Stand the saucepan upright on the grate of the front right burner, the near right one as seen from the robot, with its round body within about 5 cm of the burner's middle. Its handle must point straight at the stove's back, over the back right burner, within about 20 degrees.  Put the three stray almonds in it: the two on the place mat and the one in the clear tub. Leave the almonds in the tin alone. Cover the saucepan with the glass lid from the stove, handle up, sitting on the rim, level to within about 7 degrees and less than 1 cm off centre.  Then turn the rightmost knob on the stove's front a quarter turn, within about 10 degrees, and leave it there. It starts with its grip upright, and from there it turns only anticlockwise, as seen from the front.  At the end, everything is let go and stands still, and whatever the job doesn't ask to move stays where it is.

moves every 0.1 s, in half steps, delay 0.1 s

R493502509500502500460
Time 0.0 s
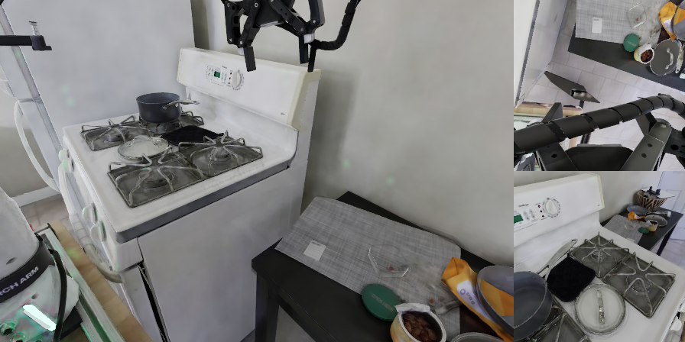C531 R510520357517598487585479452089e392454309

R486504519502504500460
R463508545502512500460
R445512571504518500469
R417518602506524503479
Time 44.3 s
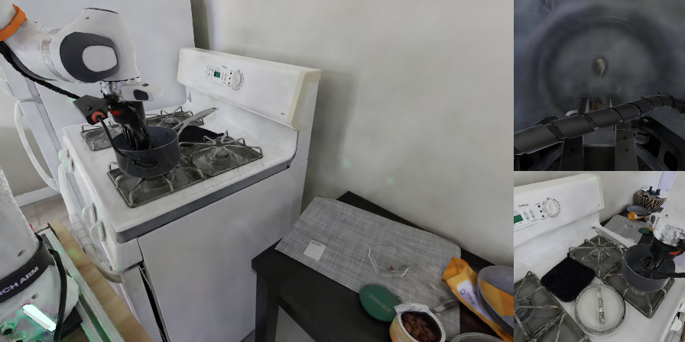C531 R424588406500600500562500421030e387453316

R502356502
R504328500
R523338490502494498500
R542358482502490498500
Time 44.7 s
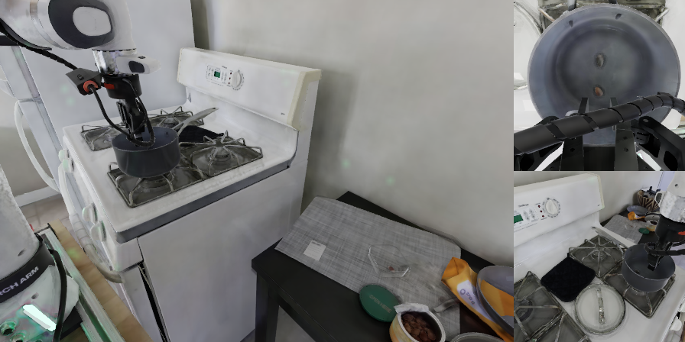C531 R425570407499600500561500421030e382455307

R575412469500486498500
R604456462498484500500
R635506455498480502500
R656536451496478502500
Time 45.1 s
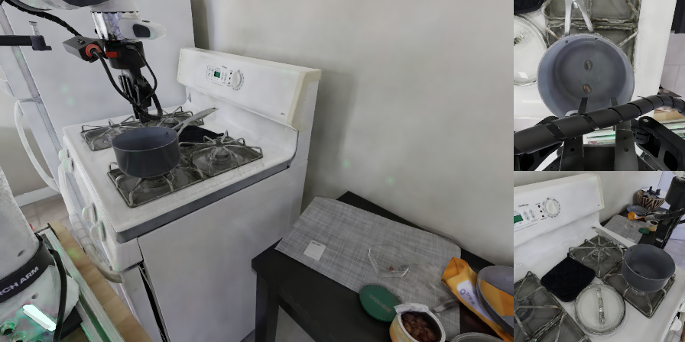C531 R435557403502600502565501424030e379458300

R668558453498476502500
R673570457500474502500
R673576459500474500500
R675576461500474500500
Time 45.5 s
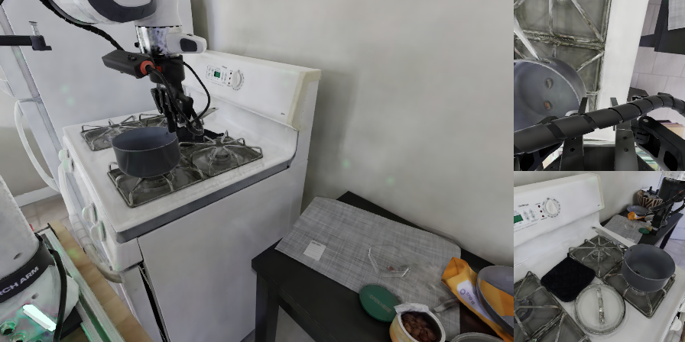C531 R458563394501600503572501431030e385455306

R679574464500474500500
R683572464498474500500
R687572463498474498500
R691574463498474498500
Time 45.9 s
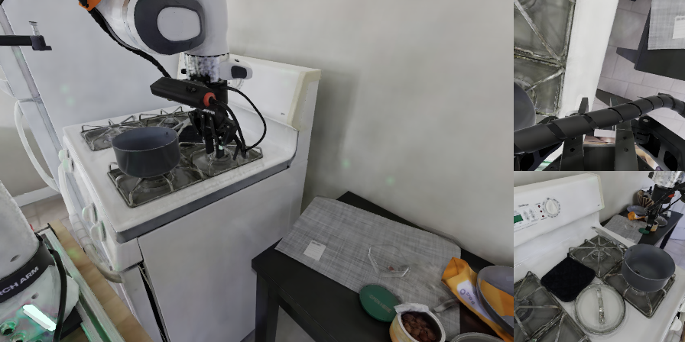C531 R481573387501600504579502439030e399453317

R691576461498474498500
R691578463500474500500
R690578467502476500500
R692580467504476500500
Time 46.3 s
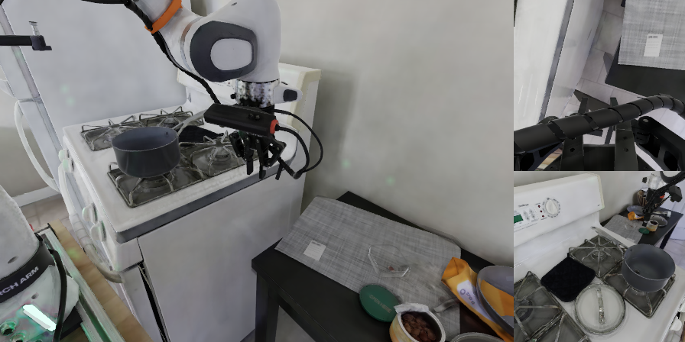C531 R506583378502600503586500449030e416455329

R692580467504476500500
R694582467504476498500
R694582467504476498500
R694584467504476498500
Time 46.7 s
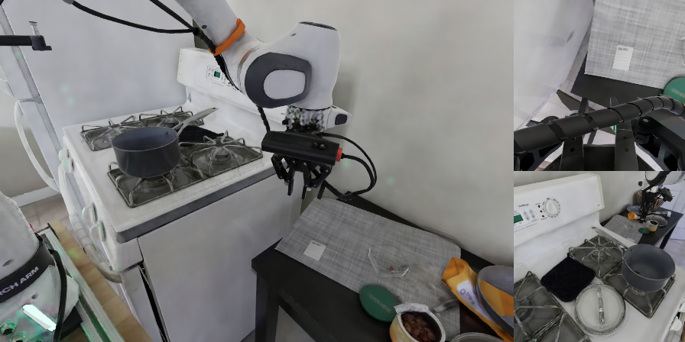C531 R531593371502600503591500458030e434463339

R692584469506474501500
R690584473508474503500
R688586473508476505500
R688590475510478503500
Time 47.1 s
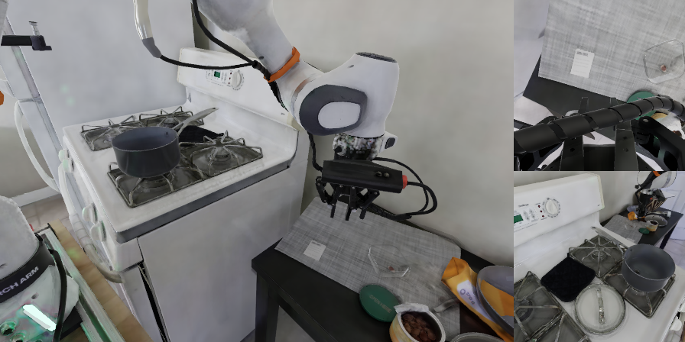C531 R556603363503600502595498469030e453477342

R677600478510480503500
R667610483510484503500
R640608490510488503500
R619602496510492501500
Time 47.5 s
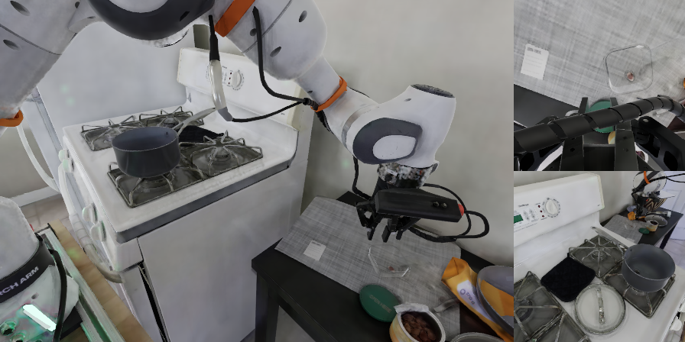C531 R578615356502600502597499477030e469498341

R588580505510494501500
R567558509510494501500
R545532511510496501500
R531514511510496501500
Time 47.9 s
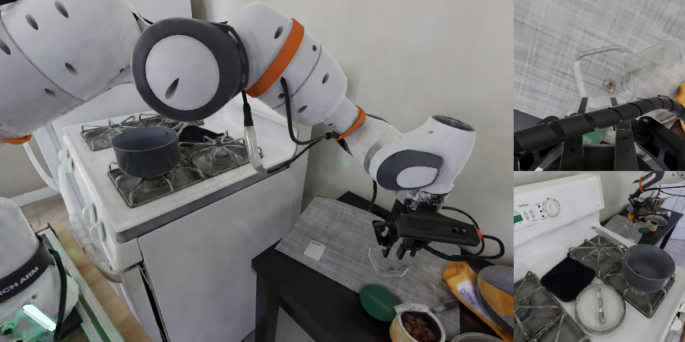C531 R589627355501600502598499479030e477517339

R521506508510498501500
R513502507510498501500
R509502507510498501500
R507504507510498501500
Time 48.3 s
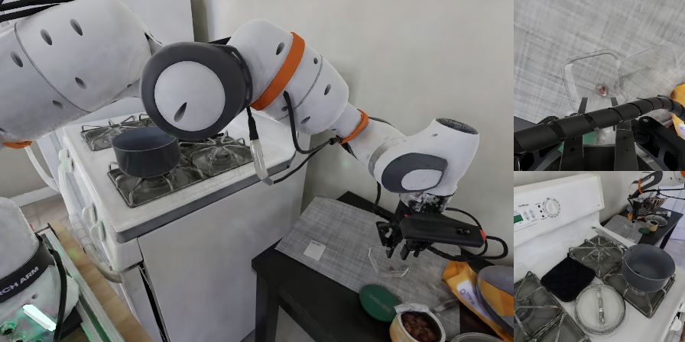C531 R591628355502600503598499479030e478522338

R506504505508498501500
R504504502506500501500
R502502502
R500502504
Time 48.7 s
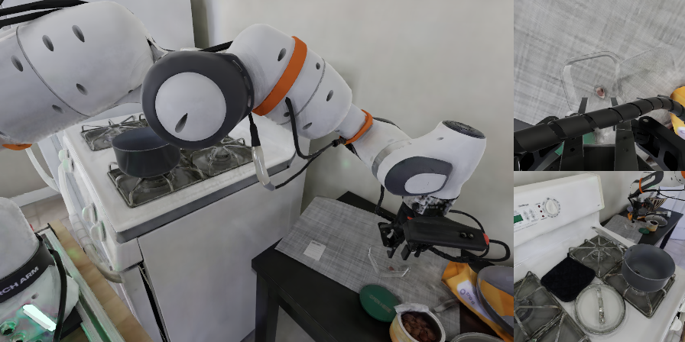C531 R592628355501600506598500480030e478523337

R500500504
hold
hold
hold
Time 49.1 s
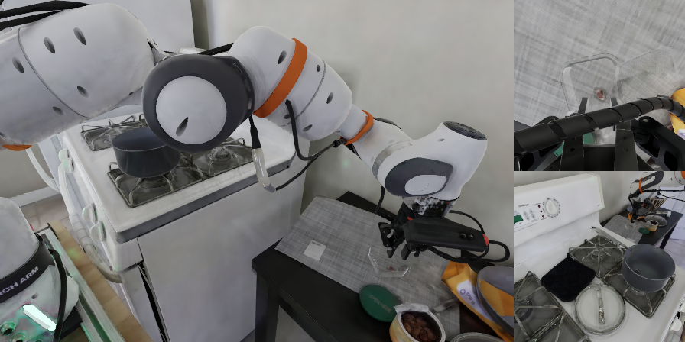C531 R592628356501600507598500480030e479524337

hold
R498506500
R498514500
R498528502
R500542504
R504546504
R508546505
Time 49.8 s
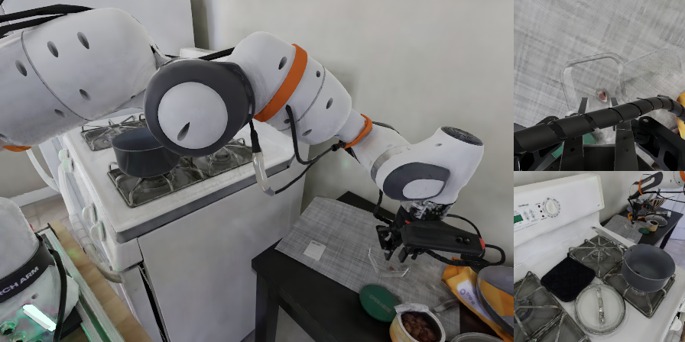C531 R591632356500600507598501480030e479526337

R510538505
R512528503
R512516503
R512508501
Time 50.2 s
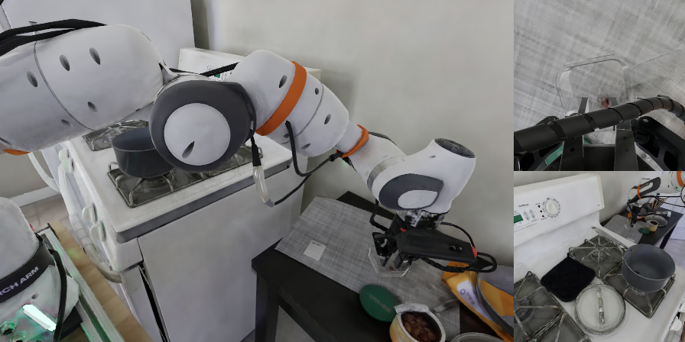C531 R591637356499600507598502481030e479531337

R512502501
R510500501
R510500501
R508502499
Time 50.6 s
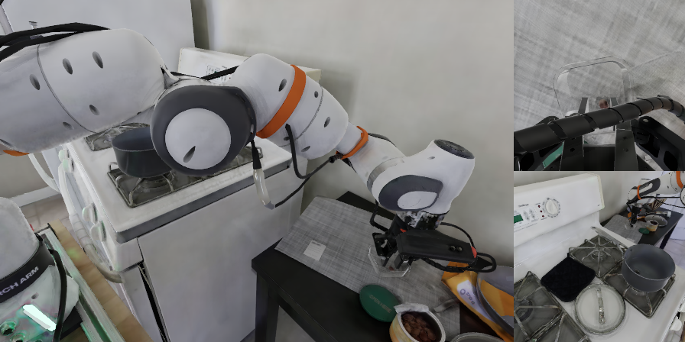C531 R592638357500600507598501481030e479532337

R506504499
R504504498
R504502498
hold
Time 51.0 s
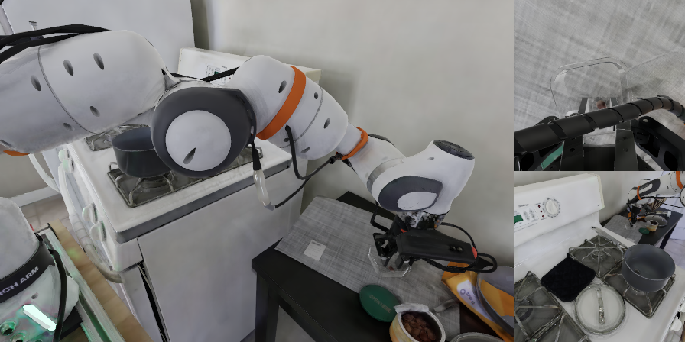C531 R592638357501600507598501480030e479532337

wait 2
R498504500
R498510500
R496516498
R496520496
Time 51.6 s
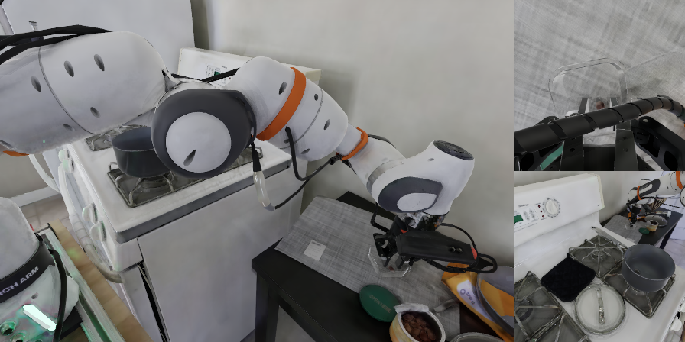C531 R592639357501600507598500479030e479533337

R499514490
R501508488
R503502488
R503500492
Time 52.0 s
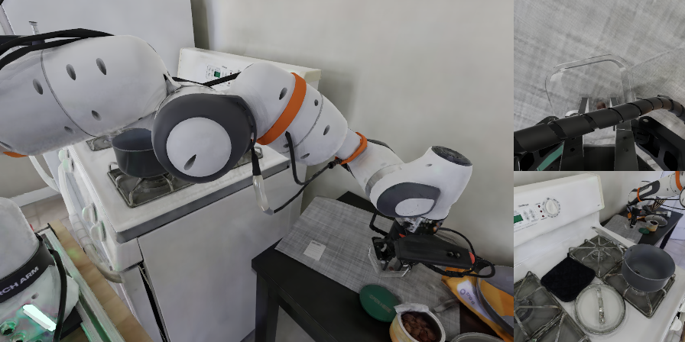C531 R592641356501600507598500479030e479534336

hold
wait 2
R498508500
R498514498
R498514498
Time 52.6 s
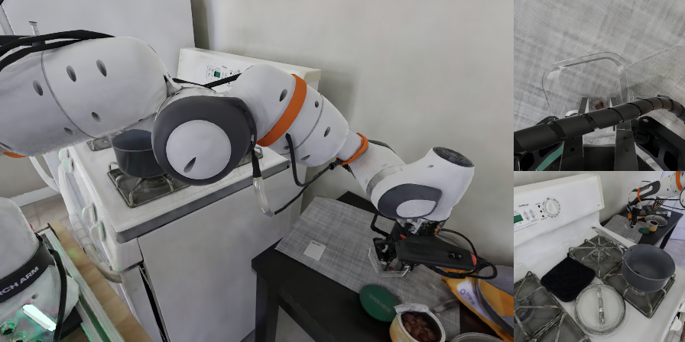C531 R593641355501600507598500479030e479535336

R498512498
R496512498
R494512495
R494512495498496502470
